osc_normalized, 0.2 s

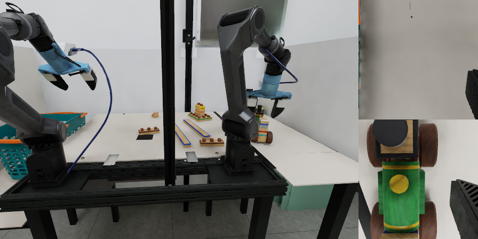R 191 -472 111, 32 -10 -94, -28 -96 0, 72. L 222 273 231, 67 -9 -74, -11 -99 3, 95. Camera -494 -54 318, 95 -8 -31, -9 -100 0

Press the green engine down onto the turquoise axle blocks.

[-0.001, 0.002, -0.001, 0.000, 0.000, 0.000, -0.53, 0.000, 0.000, 0.000, 0.000, 0.000, 0.000, -1.00]
